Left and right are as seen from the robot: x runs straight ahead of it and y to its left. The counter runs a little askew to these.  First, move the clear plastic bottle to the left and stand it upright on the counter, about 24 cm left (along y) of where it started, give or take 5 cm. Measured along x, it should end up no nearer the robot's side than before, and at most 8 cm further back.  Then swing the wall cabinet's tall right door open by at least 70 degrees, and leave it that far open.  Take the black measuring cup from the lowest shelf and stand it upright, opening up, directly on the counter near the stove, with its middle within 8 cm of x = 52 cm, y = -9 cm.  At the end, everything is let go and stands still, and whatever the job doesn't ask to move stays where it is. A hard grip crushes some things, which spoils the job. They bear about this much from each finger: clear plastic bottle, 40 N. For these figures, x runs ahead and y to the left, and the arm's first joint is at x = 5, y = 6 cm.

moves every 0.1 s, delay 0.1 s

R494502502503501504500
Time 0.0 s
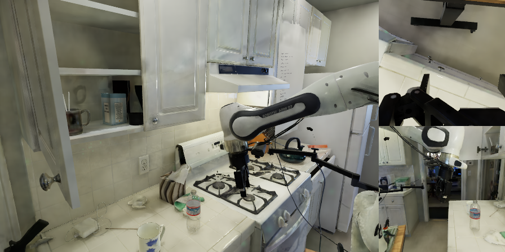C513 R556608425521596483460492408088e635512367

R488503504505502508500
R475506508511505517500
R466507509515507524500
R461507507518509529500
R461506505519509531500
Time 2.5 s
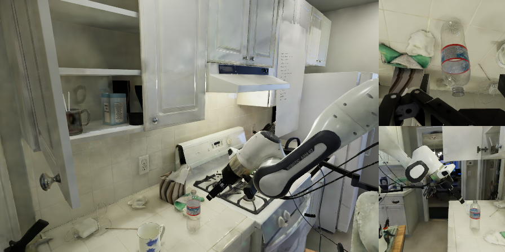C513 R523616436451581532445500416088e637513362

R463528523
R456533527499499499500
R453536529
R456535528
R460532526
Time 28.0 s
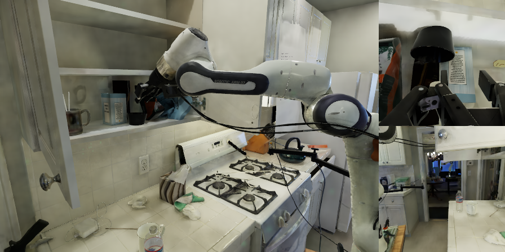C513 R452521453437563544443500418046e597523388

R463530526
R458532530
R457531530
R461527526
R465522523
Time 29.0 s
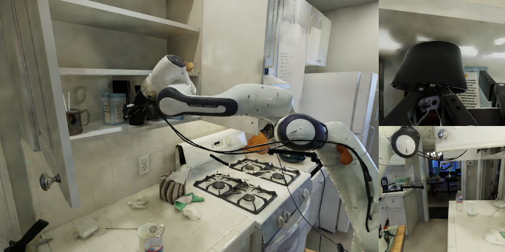C513 R434540465437565544442499418046e581538398

R496495503
R496496503
R496497503
R496499502502499500460
R496500502502499500460
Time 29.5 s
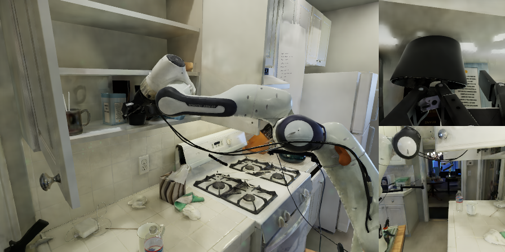C513 R434539466437564544442499418044e580539398

R498500502501499500460
R499500502501499500467
R500499501501499500477
R500499500500500500486
R501496497500500500490
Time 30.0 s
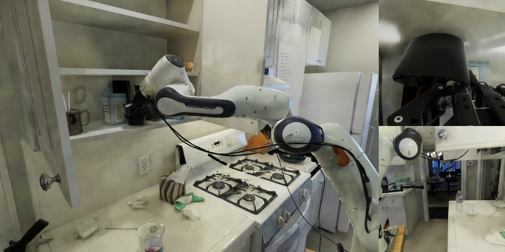C513 R433538467436563545443500418010e579540398

R501494495499500500491
R502492494499500500491
R503489493
R503491494
R503494495
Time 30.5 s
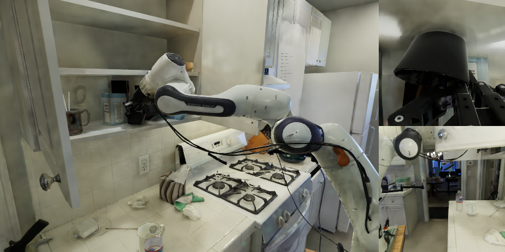C513 R433536466436563545443500418008e578540398

R503496496
R503497497
R503497497
R503497497
R503498498
R503498498
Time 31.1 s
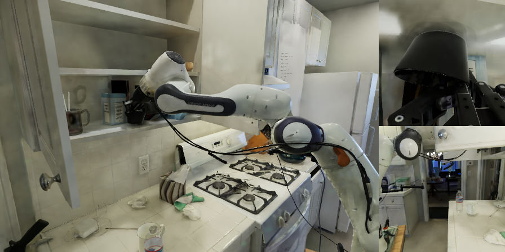C513 R433536465436563545443500418008e578540397

R502499498
R502499498
R502500498
R502500498
hold
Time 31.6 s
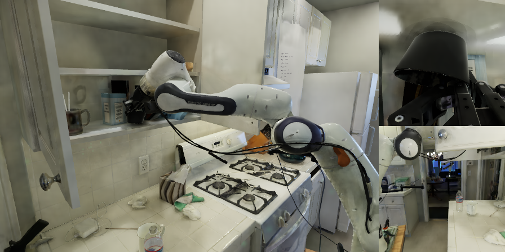C513 R433535465436563544443500418008e578540397

hold
hold
R501502500
R501502500
hold
hold
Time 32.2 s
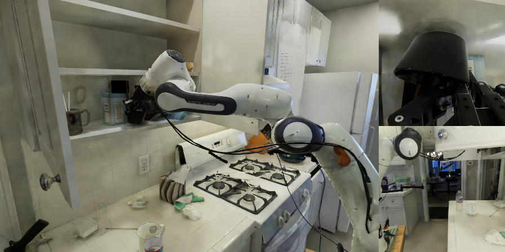C513 R434535465436563544443500418008e578540397

hold
hold
hold
hold
hold
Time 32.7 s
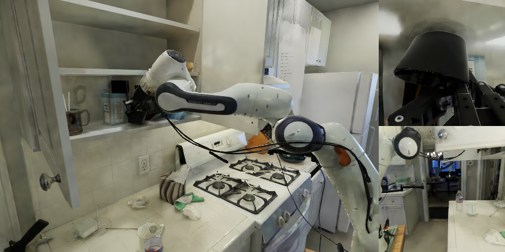C513 R434535465437563544443500418008e579539397

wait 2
R503499493
R507499486
R517498470
R525497457
R535498448
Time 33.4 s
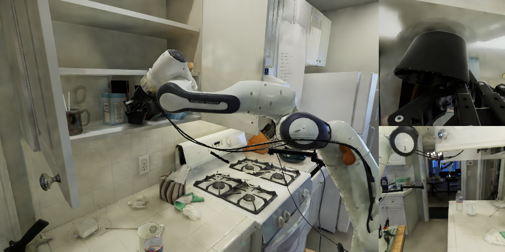C513 R435535461436563543444500417008e583535395

R541500444
R552503442500504500492
R560506441500506500492
R570512442500509500492
R577516444500511500492
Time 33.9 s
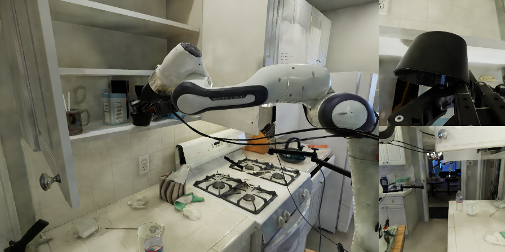C513 R446533442436563543444501417008e599521384

R579534461500515501492
R579549478500518502492
R571565499501520502492
R563574514502521503492
R554576521502521503492
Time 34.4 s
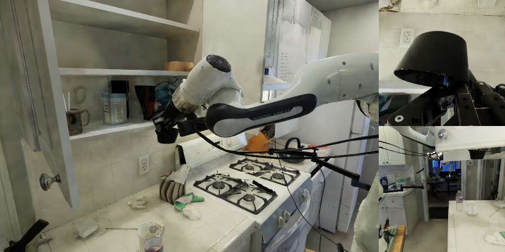C513 R475549429447566554429501429008e621513363

R548575521502521503492
R543572519502521504492
R541569517503520504492
R539567516503519504492
R538566516503519504492
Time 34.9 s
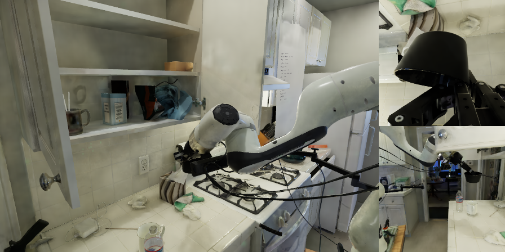C513 R496582438466566567412503453008e625513357

R536565517503519504492
R535566518503519504492
R532568519502519504492
R529570520502519504492
R521568518502516504492
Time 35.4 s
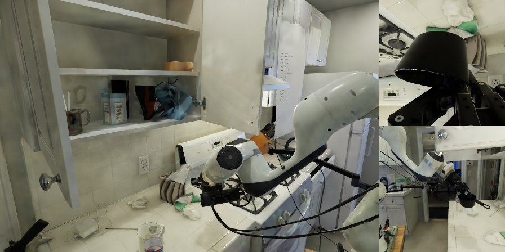C513 R516611446485564575403504478008e621513359

R514566516501513504492
R503562513501509505492
R497560512500506505492
R490559509500502505492
R487559508500500505492
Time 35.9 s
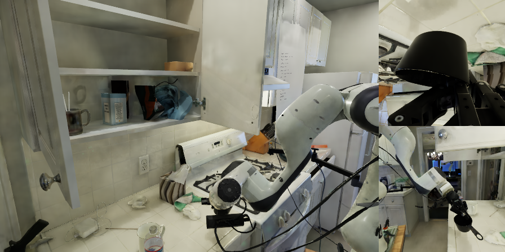C513 R529636451498563578400504494008e613515375

R484551508500499505492
R482543508500499505492
R478529507500499505492
R475519505501499505492
R474509504501499505492
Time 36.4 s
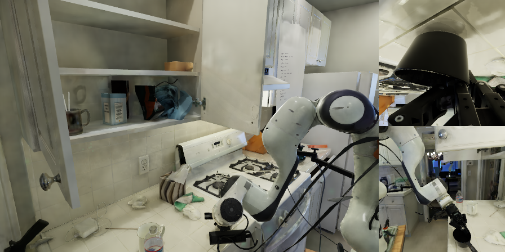C513 R532654453499564577400504495008e606520390

R474503503502498505492
R475499503502498505492
R477499503502498505492
R477499503502498505492
R478499503502498505492
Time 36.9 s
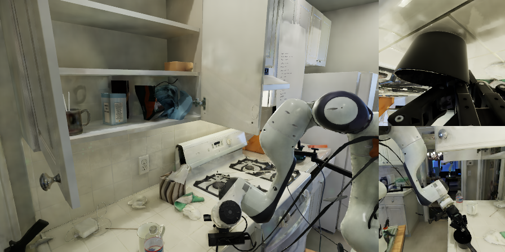C513 R531655453499564577400504495008e605521392

R481501503501499504492
R487502502
R493502501
R498502500
R501502499
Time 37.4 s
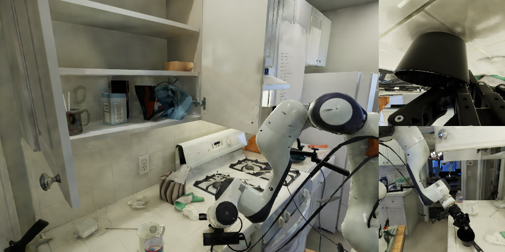C513 R526655454496563578400500494008e603523394

R502502499
R502502499
R502502499
R502502499
R502502499
R502502499
R502502498
R502502498
R501500499499500500532
R500499500499500500532
R500498500499500499530
